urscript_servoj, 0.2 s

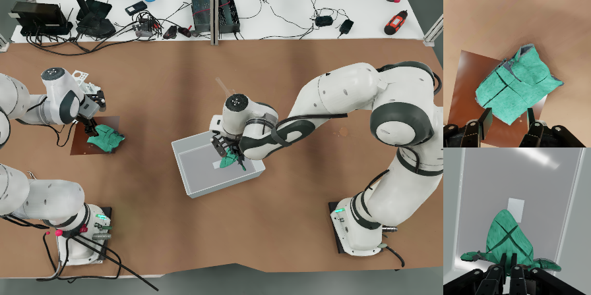R joints 37 19 23 -128 -15 144 -47, 269 -53 94, 1 1 -100, 88 48 1, 9. L joints -3 -7 1 -160 1 153 71, 380 531 100, -1 0 -100, -95 -30 1, 48. Camera -236 19 1145, 44 -2 -90, -3 -100 1
servoj([0.6494, 0.3377, 0.4021, -2.2270, -0.2562, 2.5163, -0.8195]) # right
rq_move(228) # right
servoj([-0.0488, -0.1156, 0.0252, -2.7906, 0.0241, 2.6693, 1.2440]) # left
rq_move(112) # left

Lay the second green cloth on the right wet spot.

servoj([0.6053, 0.1952, 0.4572, -2.2124, -0.1427, 2.3702, -0.9028]) # right
rq_move(255) # right
rq_move(114) # left
